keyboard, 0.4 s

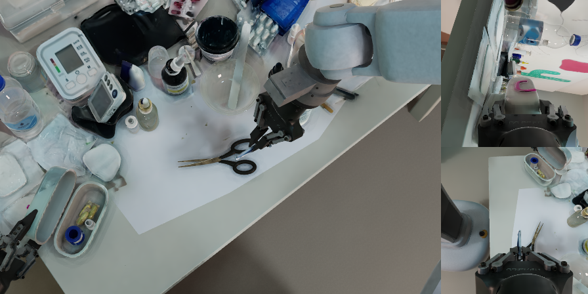R 56 1100 336, -37 90 -23, -55 -2 83, 8. L -322 1190 230, 54 -3 84, -16 -98 6, 62. Camera 1262, 0 96 29, 100 0 0

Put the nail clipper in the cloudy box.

R> a57 f11 s14 i1 q3 j1 x8 L> x41
